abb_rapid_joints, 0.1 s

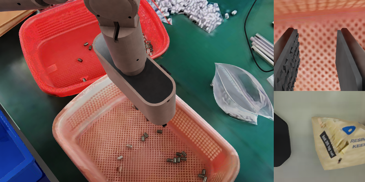R joints -53 65 89 -102 31 139 10, 421 -421 121, -2 -1 -100, -3 -100 1, 82. L joints 14 104 146 46 -46 -99 131, 485 42 42, 16 0 -99, 0 -100 0, 23. Camera 293 -164 599, 32 38 -87, 77 -64 -1
T_ROB_R: MoveAbsJ [-52.7,64.8,89.0,-102.0,30.7,138.7,9.9], vmax, fine, tool0;
T_ROB_R: g_MoveTo 81.5;
T_ROB_L: MoveAbsJ [14.3,103.9,146.3,46.4,-46.1,-99.0,130.6], vmax, fine, tool0;
T_ROB_L: g_MoveTo 23.1;

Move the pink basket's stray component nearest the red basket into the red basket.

T_ROB_L: MoveAbsJ [14.1,103.6,146.0,47.0,-46.0,-99.8,129.6], vmax, fine, tool0;
